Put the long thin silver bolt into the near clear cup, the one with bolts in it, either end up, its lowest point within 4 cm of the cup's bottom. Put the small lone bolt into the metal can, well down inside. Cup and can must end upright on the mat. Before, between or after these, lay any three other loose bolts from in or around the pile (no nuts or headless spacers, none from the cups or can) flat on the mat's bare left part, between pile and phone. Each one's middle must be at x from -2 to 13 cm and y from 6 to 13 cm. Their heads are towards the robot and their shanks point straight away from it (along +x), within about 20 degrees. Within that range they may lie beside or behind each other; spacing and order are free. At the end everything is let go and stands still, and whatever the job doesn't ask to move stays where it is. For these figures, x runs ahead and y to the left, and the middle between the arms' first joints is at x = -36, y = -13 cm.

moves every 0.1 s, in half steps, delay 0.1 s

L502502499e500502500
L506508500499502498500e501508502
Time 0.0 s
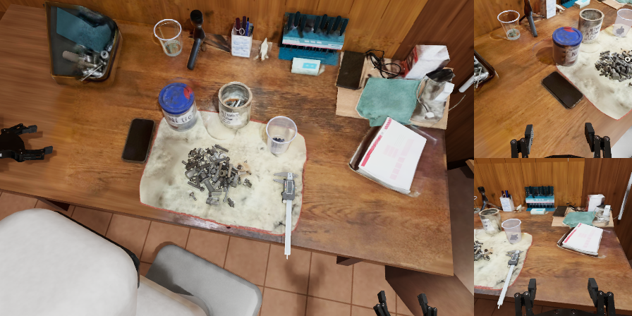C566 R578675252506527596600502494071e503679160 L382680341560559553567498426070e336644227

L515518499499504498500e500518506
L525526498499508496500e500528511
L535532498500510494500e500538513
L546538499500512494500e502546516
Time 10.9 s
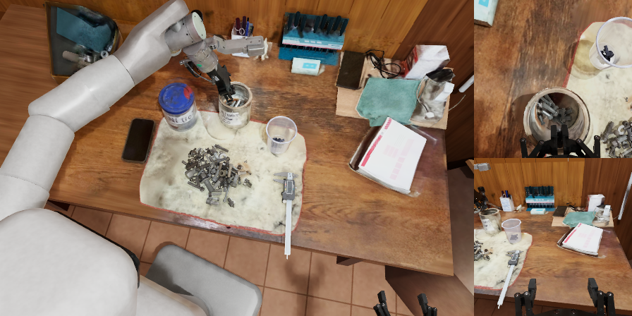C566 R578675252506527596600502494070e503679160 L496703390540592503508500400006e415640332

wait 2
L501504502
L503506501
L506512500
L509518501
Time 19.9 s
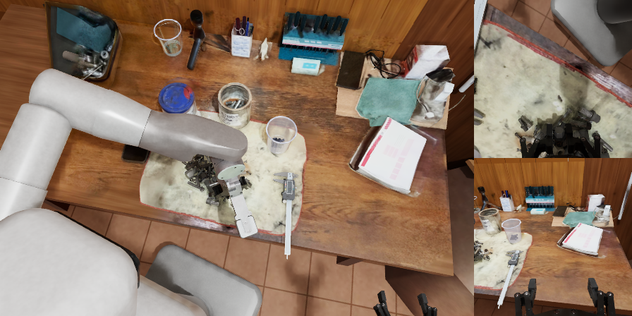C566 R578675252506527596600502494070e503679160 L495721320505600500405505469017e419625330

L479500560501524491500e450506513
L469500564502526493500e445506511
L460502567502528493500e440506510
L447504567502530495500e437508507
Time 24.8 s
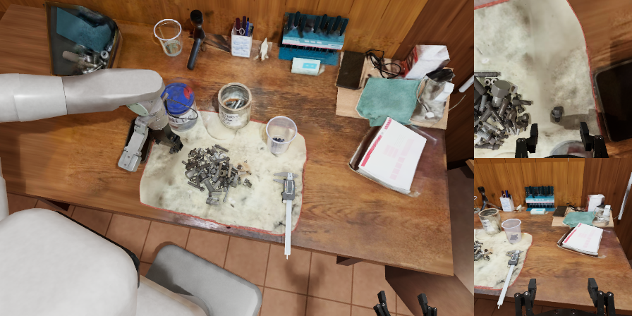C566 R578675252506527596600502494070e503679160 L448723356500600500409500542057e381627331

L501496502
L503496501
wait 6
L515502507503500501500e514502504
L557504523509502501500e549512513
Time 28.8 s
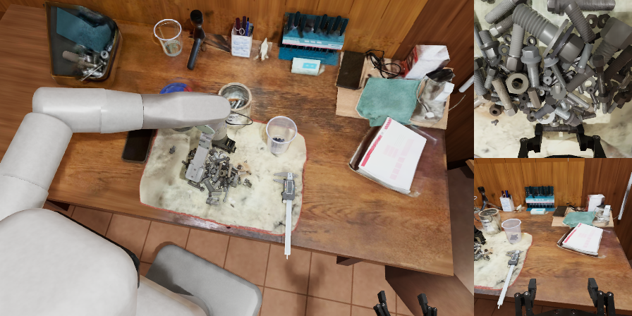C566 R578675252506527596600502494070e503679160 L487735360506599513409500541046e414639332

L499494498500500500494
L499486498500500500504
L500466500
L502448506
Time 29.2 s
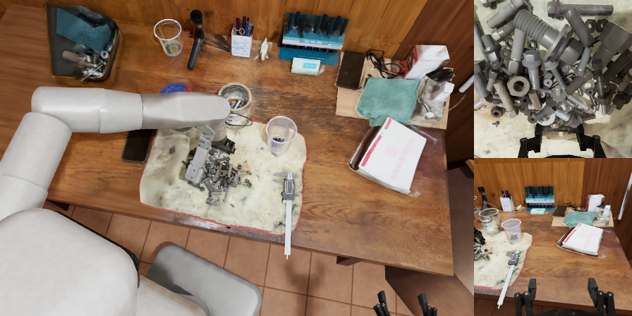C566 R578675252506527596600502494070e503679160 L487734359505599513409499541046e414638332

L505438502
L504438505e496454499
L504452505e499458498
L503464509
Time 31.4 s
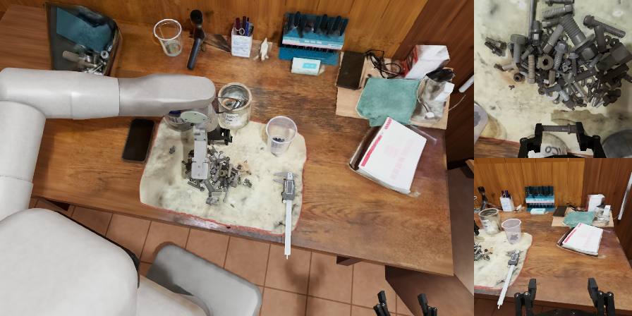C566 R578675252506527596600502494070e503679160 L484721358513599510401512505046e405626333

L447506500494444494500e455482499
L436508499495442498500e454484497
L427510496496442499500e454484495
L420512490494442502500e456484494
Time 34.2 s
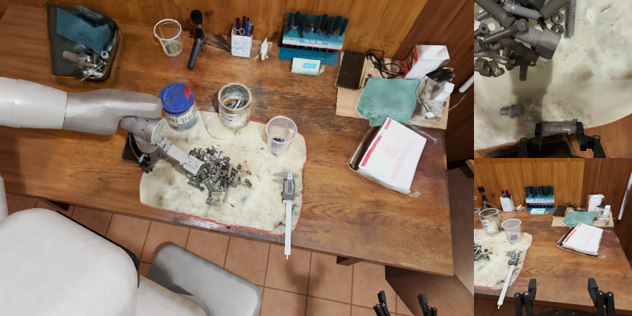C566 R578675252506527596600502494070e503679160 L437733347487599505458499409046e382624330

L502512499
L503506501502500499514
L503504501500500500509
L499502498500500500506
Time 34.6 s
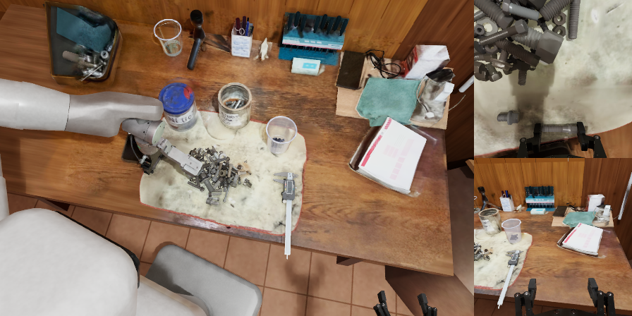C566 R578675252506527596600502494070e503679160 L437735347487599506458500409052e382626331

hold
hold
hold
L502492499
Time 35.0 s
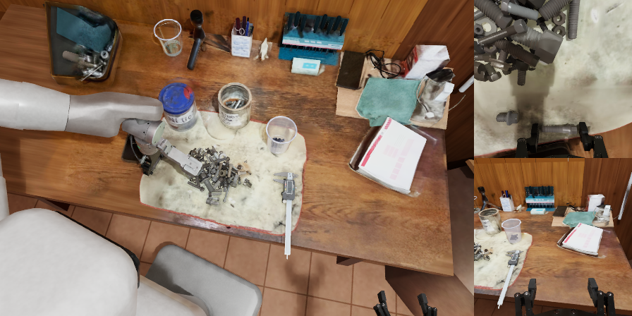C566 R578675252506527596600502494070e503679160 L437736347487599506458500409055e382626331

L502484499
L501466502
L501454502
L499450504500500500495
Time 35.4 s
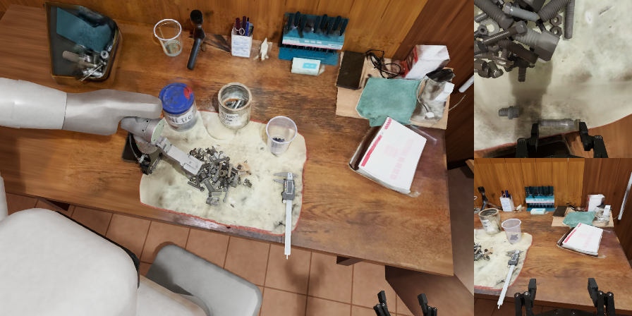C566 R578675252506527596600502494070e503679160 L437731346487599505458499409055e381623330

L499450503500500500495
L499460504
L499472504
L499486503
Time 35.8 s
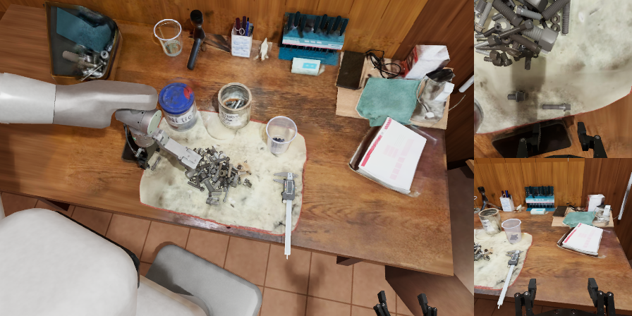C566 R578675252506527596600502494070e503679160 L437723347488599505458499409051e379618329

L498494501
hold
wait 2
L504500501502504499500e504500501
L523502498501516497500e514500504
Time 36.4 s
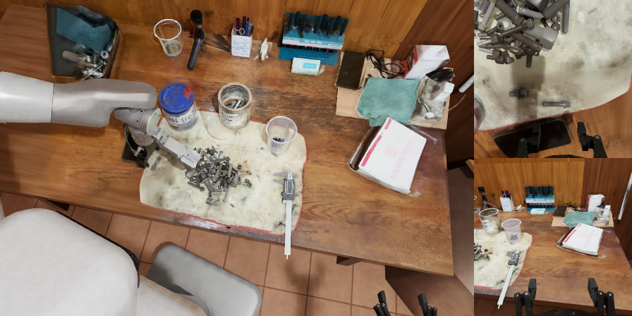C566 R578675252506527596600502494070e503679160 L437722347488599505458499409051e380617329

L550502493500532494500e528500507
L574504482497544492500e542500511
L590504473497556492500e553502513
L598506459495566493500e562504512
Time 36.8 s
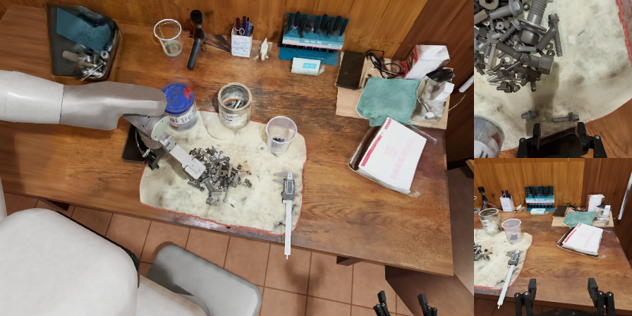C566 R578675252506527596600502494070e503679160 L450722344495600507432502426051e387617330

L601506443494572494500e567506510
L596508435494576496500e570508507
L589508426495578498500e572508505
L577508422494576500500e570510501
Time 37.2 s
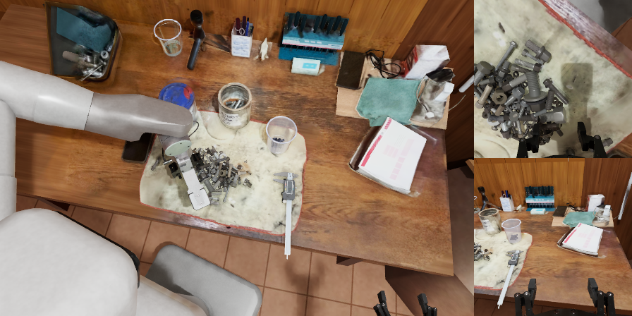C566 R578675252506527596600502494070e503679160 L467723334501600505406502465051e398618332

L564506422494570502500e565512498
L550506432495562504500e558512497
L539506442497554503500e549510495
L529504456498540501500e537508496
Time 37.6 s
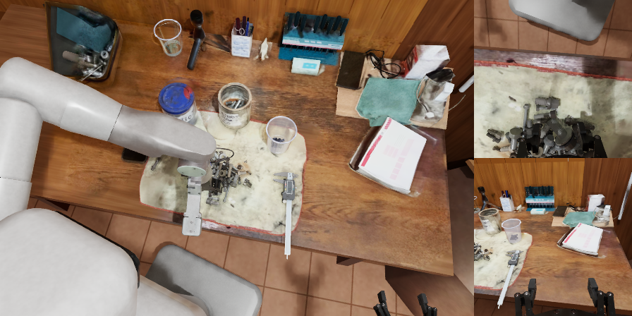C566 R578675252506527596600502494070e503679160 L478724320500600501401500513051e409620331

L517502471498524501500e522506496
L509502488498510501500e510504499
L503502497
hold
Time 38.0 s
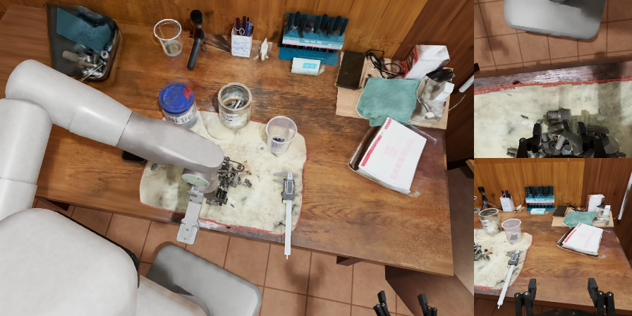C566 R578675252506527596600502494070e503679160 L481725315500600500404500528051e414621331

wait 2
L502504499
L502506499
L500514500
L497520499e514496497
L497524499e518496496
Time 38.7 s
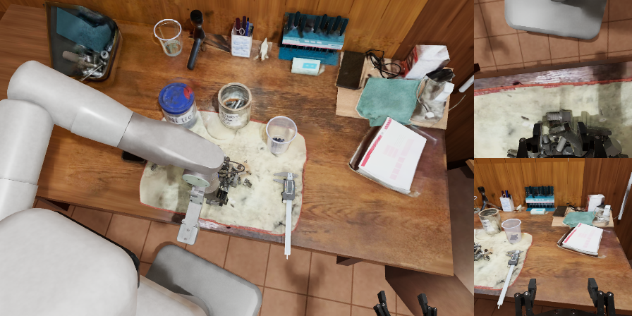C566 R578675252506527596600502494070e503679160 L481727314500600499404501528051e414622331

L497522503
L499522503
L500526500
L500524500
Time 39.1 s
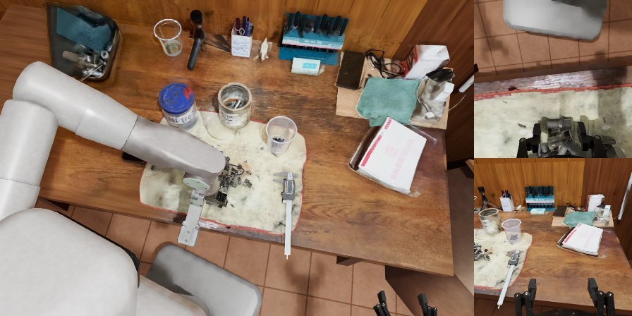C566 R578675252506527596600502494070e503679160 L481732315500600500404500528051e416623331

L498524501
L498518501
L499512498
L500506500502500499494
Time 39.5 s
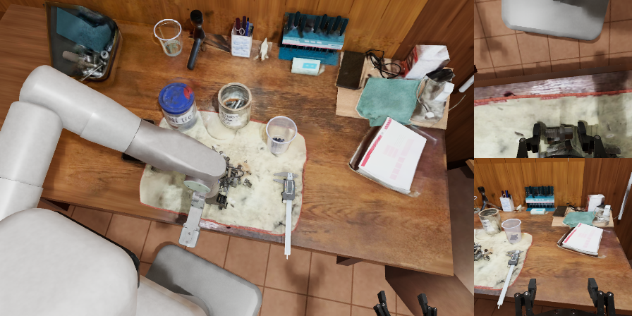C566 R578675252506527596600502494070e503679160 L481735315500600500404500528051e417625331

L500504500502500499494
L499502498501500502488
L499500498499500503488
L500500500498500501488
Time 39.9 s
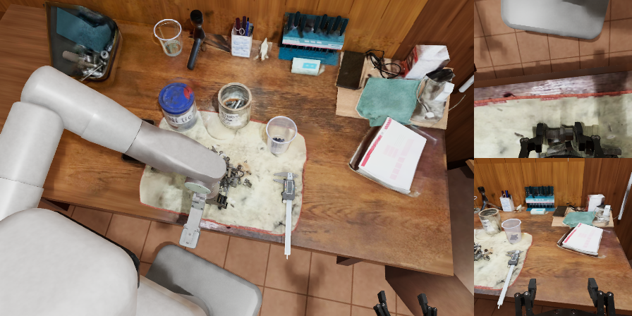C566 R578675252506527596600502494070e503679160 L481735315500600500404500528040e418625331

L500500500500500500488
L501500502500498500494
L500500500500500500494
L500492500500500500494
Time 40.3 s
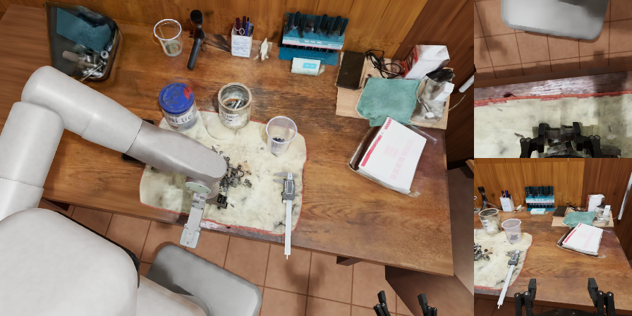C566 R578675252506527596600502494070e503679160 L481735315500600500404500527037e418625331

L500484500500500500504
L500466500
L503450501
L503442503
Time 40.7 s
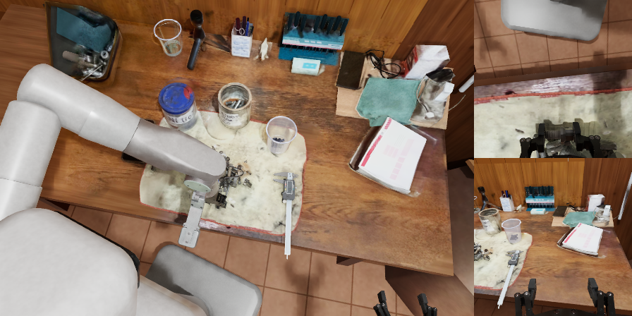C566 R578675252506527596600502494070e503679160 L480730314499600500404499527037e416622331

L503442503
L503458501
L503470501e501468491
L500484500e504476492
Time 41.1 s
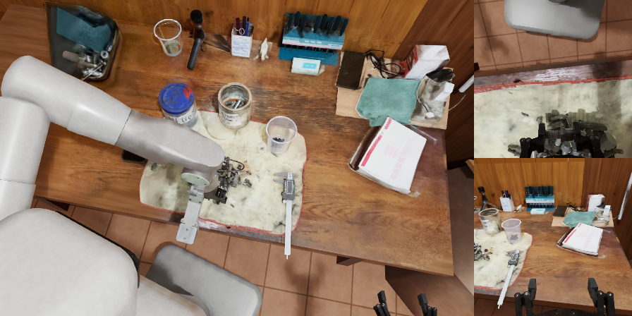C566 R578675252506527596600502494070e503679160 L481722314500600499404500527037e414617330

L501494504
L499500498
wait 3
L499500503499494498500e496498501
L494500513497478497500e484498503
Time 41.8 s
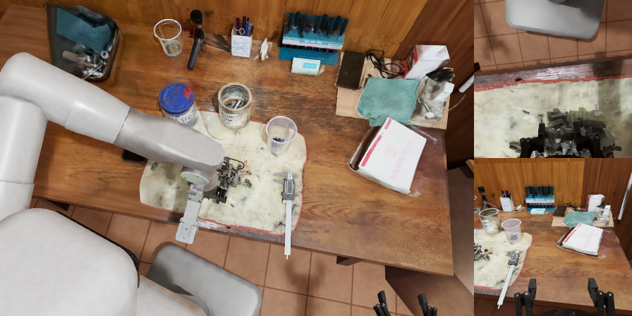C566 R578675252506527596600502494070e503679160 L481721315500600500403500526037e413615330

L485500529496458495500e464500506
L476502547495440491500e448502508
L462504560493426492500e435502508
L445506572495416493500e425502505
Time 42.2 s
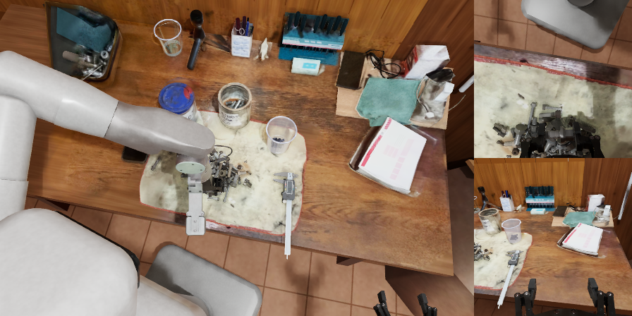C566 R578675252506527596600502494070e503679160 L478722321505600497400505493037e407615330

L430508578497410497500e422504502
L414512575499412503500e421506498
L403514568500416506500e426508494
L399514550499424509500e430508493
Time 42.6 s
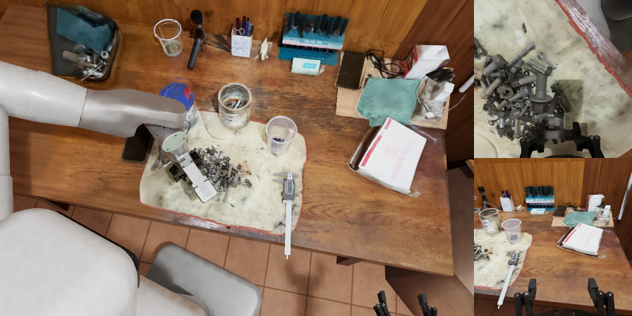C566 R578675252506527596600502494070e503679160 L461724337506600500429505430037e391616330

L404512536497438510500e439508490
L423508523497454510500e454506491
L451504513498472507500e473504495
L482502504499488503500e489502498
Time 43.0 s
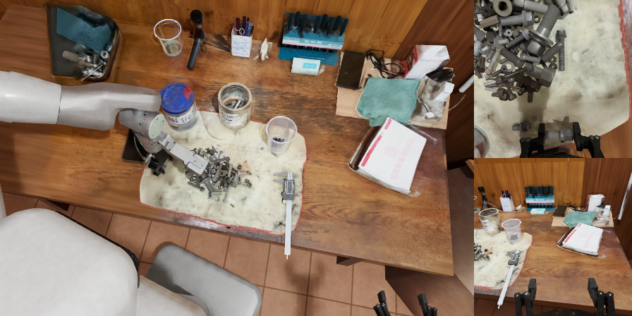C566 R578675252506527596600502494070e503679160 L447726342500600500455500411037e382617329

L496500501
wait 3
L498504501
L498508501
L500516500
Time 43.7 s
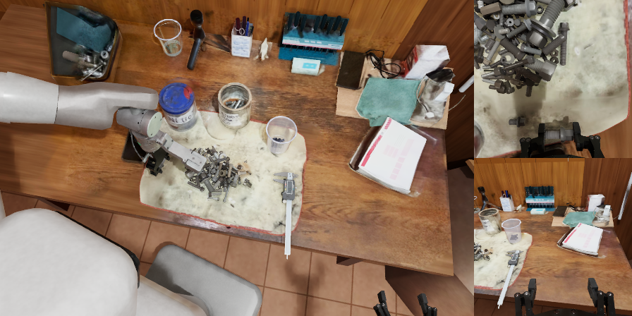C566 R578675252506527596600502494070e503679160 L445726342500600500458499409037e381618329

L500522500e493530505
L502528499e494536506
L503530497
L502528499
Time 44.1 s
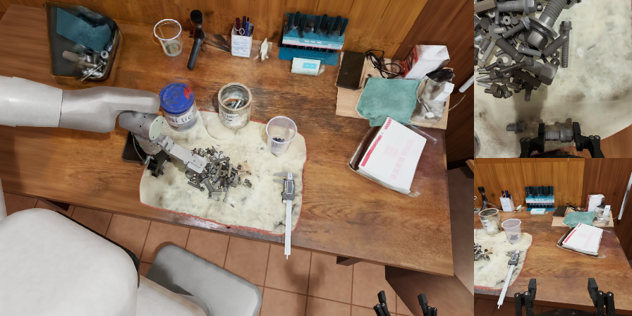C566 R578675252506527596600502494070e503679160 L445731342499600500458499409037e381622330

L502524499
L502518499
L502512499
L503506501502502499514
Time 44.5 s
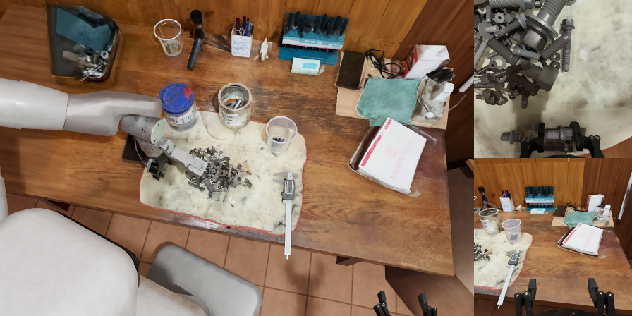C566 R578675252506527596600502494070e503679160 L445735342499600499459499409037e381625330

L503502501502502499509e496510499
L504502499500502500506e496510499
L502502495
hold
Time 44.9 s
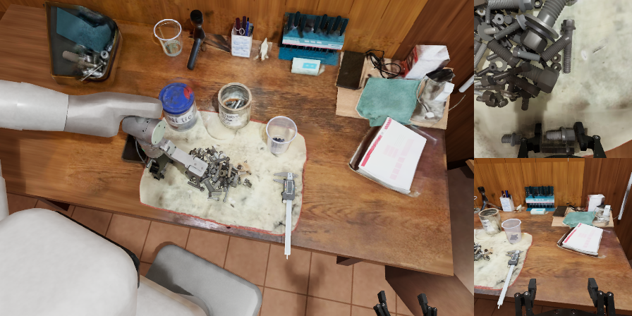C566 R578675252506527596600502494070e503679160 L445735342500600500458500409047e381626331

hold
L500492500
L500484500
L501466502
L501454502
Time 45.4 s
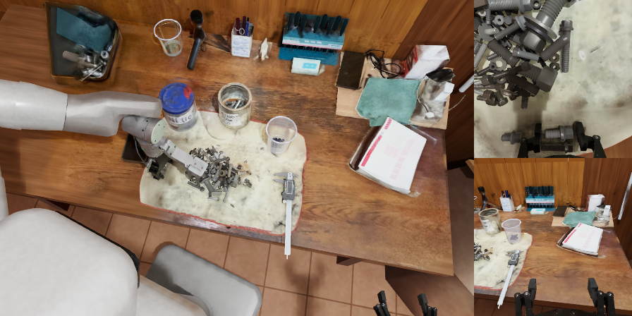C566 R578675252506527596600502494070e503679160 L445733342499600499458499409047e380624330

L501448504502500499494
L501448504502500499494
L503460503501500497488
L503470503501500497488
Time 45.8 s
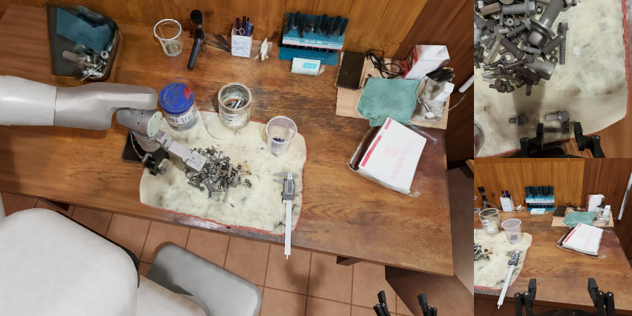C566 R578675252506527596600502494070e503679160 L445723342500600500458500409039e378620329

L500484500500500500488
L500494500500500500488
L500498500500500500488
L502498499500500500488
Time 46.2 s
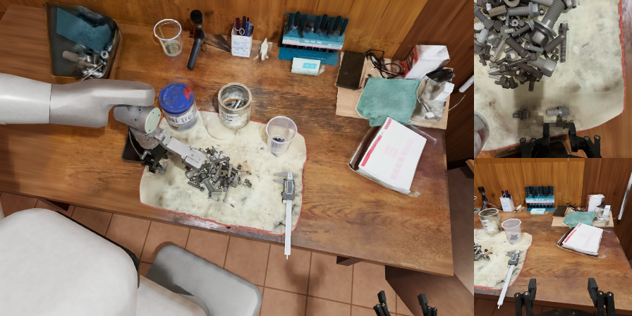C566 R578675252506527596600502494070e503679160 L445722342500600500458500409023e378619328

L502498499500500500491
L502498499500500500495
hold
hold
